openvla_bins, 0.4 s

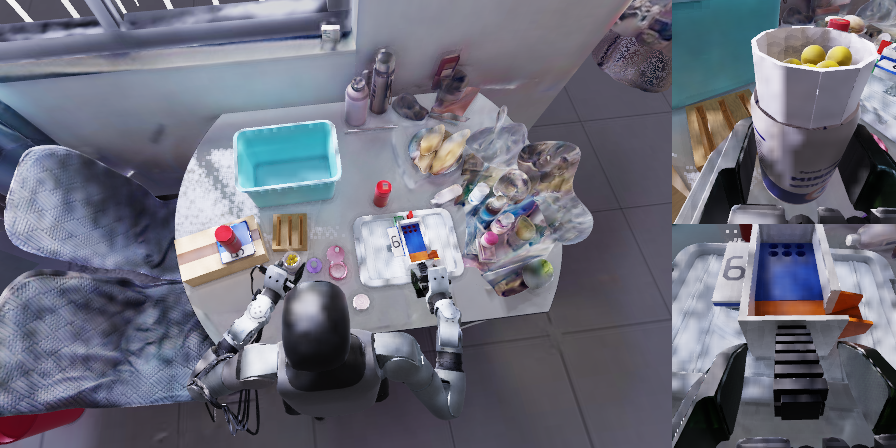R 251 133 1023, -17 -60 78, 98 -18 8, 60. L -112 102 977, 47 -71 52, 88 44 -19, 46. Camera 1068, -1 -37 -93

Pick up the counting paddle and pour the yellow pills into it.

127 126 132 128 128 128 188 128 128 128 128 128 128 0
